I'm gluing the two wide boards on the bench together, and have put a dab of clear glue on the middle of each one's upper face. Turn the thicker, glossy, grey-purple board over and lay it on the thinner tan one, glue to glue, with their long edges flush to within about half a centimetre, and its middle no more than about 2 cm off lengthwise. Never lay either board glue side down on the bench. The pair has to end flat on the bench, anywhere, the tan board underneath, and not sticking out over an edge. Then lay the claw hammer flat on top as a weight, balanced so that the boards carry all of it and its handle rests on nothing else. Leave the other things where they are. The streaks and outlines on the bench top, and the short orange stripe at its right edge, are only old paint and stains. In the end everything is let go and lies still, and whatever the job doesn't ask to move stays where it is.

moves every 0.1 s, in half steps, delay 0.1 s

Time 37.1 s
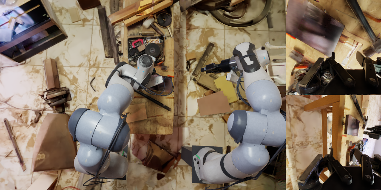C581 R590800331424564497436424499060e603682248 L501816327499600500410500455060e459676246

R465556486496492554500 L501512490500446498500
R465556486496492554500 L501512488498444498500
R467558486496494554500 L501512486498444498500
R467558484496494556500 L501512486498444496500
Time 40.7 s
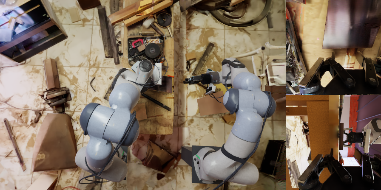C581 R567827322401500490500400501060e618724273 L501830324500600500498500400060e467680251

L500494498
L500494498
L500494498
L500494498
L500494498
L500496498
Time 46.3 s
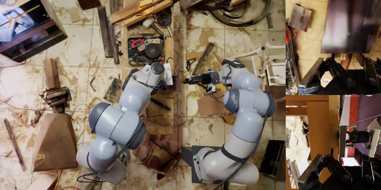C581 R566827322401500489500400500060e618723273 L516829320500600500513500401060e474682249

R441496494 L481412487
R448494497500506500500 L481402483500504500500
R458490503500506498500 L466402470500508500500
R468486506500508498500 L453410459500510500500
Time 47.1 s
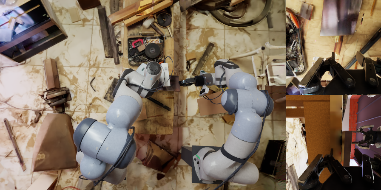C581 R556828319401500488500400500060e615722273 L508809315499600500509500400060e464670234

R487488515500508500500 L430440445500514498500
R489488517500508498500 L430436445500516498500
R489488517500508498500 L436438446500516498500
R491488517500508498500 L434436446500516498500
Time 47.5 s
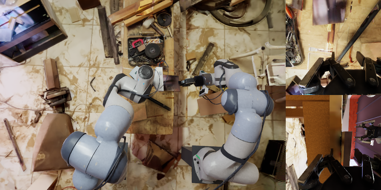C581 R555828318401500487500400500060e615722273 L499802307499600500504500400060e457666223

R491488517498508498500 L434436448502514498500
R493490513498508498500 L437440452502514498500
R496492506 L451452463502512500500
R500496502 L458458469502510500500
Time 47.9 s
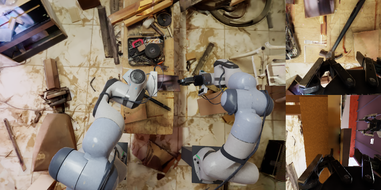C581 R553827320400500491500400500060e614721273 L489794299500600499498499400060e450663211

R504500500 L464464474502510500500
R504502500 L466466478502510498500
L469468482502508498500
L471470486502508498500
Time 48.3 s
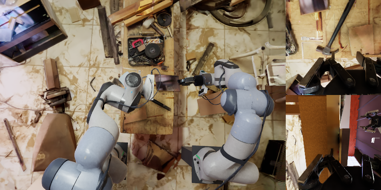C581 R554826320400501492499400500060e613719273 L486791296499600499495499400060e446663204

L475472488502508500500
L477474489502506500500
L479474491502506500500
L480474493502506500500
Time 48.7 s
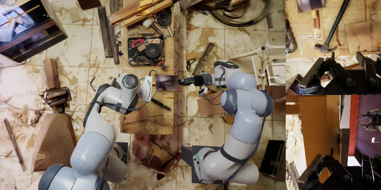C581 R554826320400501492499400500060e613719273 L483789294499600499493499400060e444663200

L480476495504506498500
L484478497504506498500
L486482499504506498500
L488484501
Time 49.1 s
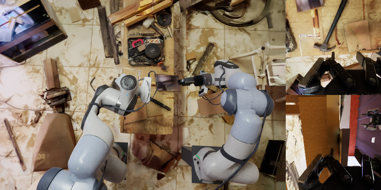C581 R554826320400501492499400501060e613719273 L482788293500600499492499400060e443663198

L490484503
L490486505
L490486505
L492486505
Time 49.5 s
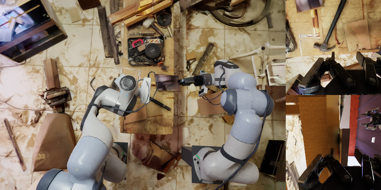C581 R554826320400501492499400501060e613719273 L481787293500600500491500400060e442663197

L496490502
L500494498
L502498496
L502502498
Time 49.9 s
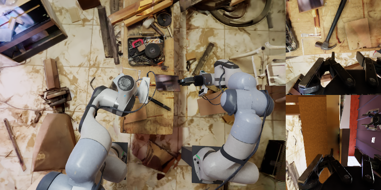C581 R554826320400501492499400501060e613720273 L480786293501600501490501400060e442664195

hold
hold
hold
hold
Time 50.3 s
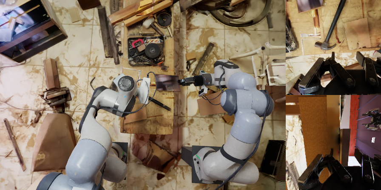C581 R554827320400501492499400501060e613720273 L480786293500600501490501401060e442664195

hold
hold
hold
hold
R502498500500500502460
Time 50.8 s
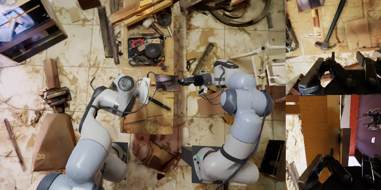C581 R554827320400501492499400501060e613720273 L480786293500600501490501401060e442664195

R502498500500500502460
R502498500500500500460
R502500500500500500460
R502500500500500500474
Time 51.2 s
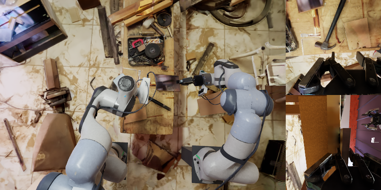C581 R554827320400500492500400501023e613720273 L480786293500600501490501401060e442664195

R502500500500500500481
R502500500500500500481
R502500500500500500481
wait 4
R502486500
R500472500 L502498502
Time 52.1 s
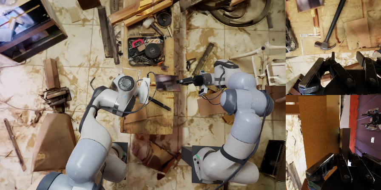C581 R554826321400500492500400501019e613720273 L480786293500600500490500401060e442664195

R496438494492498499490 L502498502
R489406487482498497490 L502498502
R474384464474500498490 L502498502
R462374438470500496490 L502498502
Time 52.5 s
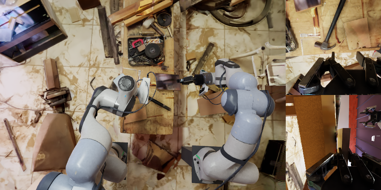C581 R554821322400500492500400508019e613716271 L480786293500600500490500401060e442664195

R450376415468502496490
R443384404466502494490
R439394402465504492490
R437400404467506492490
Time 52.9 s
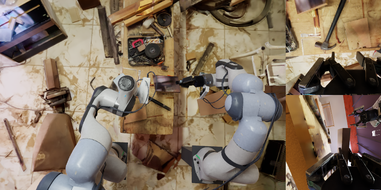C581 R548806312400498491500403525019e611702265 L480786293500600501490501400060e442664195

R451424427431504489490
R468446448395504487490
R484466469371502487490
R491478483399504489490
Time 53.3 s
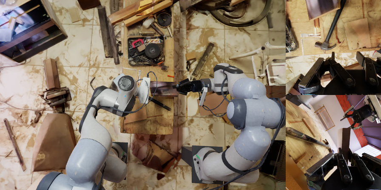C581 R543799305400499492496424565019e608693259 L481786293500600500490500400060e442664195

R493484486393504489490
R493486486381502488490
R493484486367502489490
R493484486397502491490
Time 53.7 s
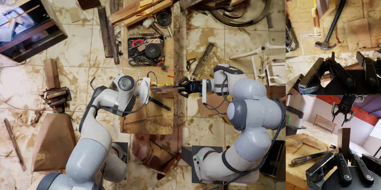C581 R543799305400499492493475597019e608692258 L481786293500600500490500400060e442664195

R493484486393502489490
R493484484381500488490
R493484484367500489490
R493482484397500491490
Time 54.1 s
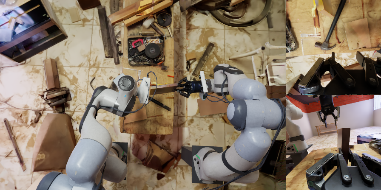C581 R543799305400499493493536593019e607692258 L481786293500600500490500400060e442664195

R493482484393500491490
R493480484381500490490
R493480484367500491490
R493478484399500493490
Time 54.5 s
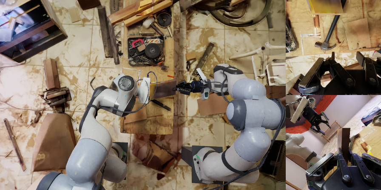C581 R543800305400500493496583555019e607692258 L481786293500600500490500400060e442664195

R468482466435502490490
R445484450463504488490
R423488433475504484490
R434484440485504485490
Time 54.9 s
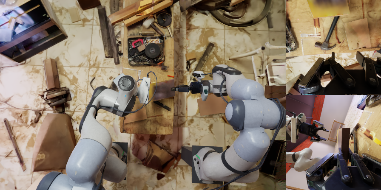C581 R540801303400501494499595530019e605691258 L481786293500600500490500400060e442664195

R432482436487504483490
R432480436487504481490
R425482431487506479490
R442480442491504485490
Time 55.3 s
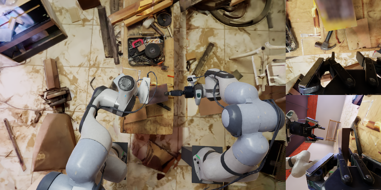C581 R529802297400507495506597522019e600687254 L481786293500600500490500400060e442664195

R440482436491504485490
R440484436489504483490
R431488430485506481490
R446484441489504485490
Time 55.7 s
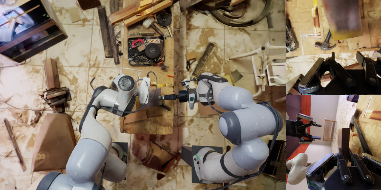C581 R518804289401515496514598513019e594682249 L481786293500600500490500400060e442664195

R444482436491502483490
R442484436489504483490
R437486434489504481490
R450484439491502485490
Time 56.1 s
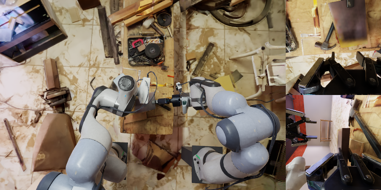C581 R510805284402520496520598507019e590680245 L481786293500600500490500400060e442664195

R460492445493502486490
R471500456495502488490
R477506461497504488490
R482508465497502490490
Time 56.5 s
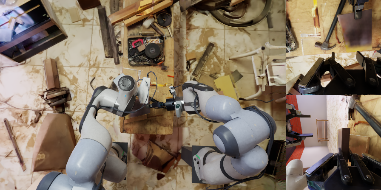C581 R503806278404526495526597502019e586678242 L481786293500600500490500400060e442664195

R482506467497502492490
R484504471498502494490
R486504473498502494490
R488504475
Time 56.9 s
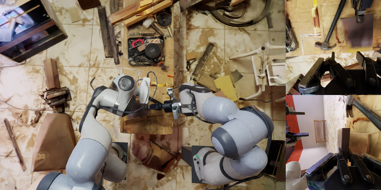C581 R500808275404529496529596499019e584678241 L481786293500600500490500400060e442664195

R493508478
R497512480
R499514484
R497512486
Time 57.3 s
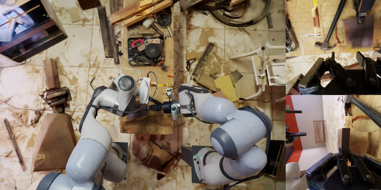C581 R499810274405530496530595498019e584678241 L481786293500600500490500400060e442664195

R497506488
R497502490
R495498492506498498490
R495498492506498498490
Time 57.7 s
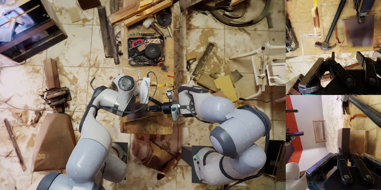C581 R499811273405530496530595497019e583679242 L481786293500600500490500400060e442664195

R495498492506498498490
R496496494506498500490
R498496494
R500496498
R504496500
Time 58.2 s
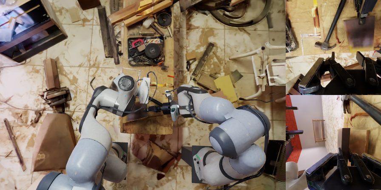C581 R498811272405530495530595499019e583679242 L481786293500600500490500400060e442664195

R504496502
R506496502
R504496500
R502494498
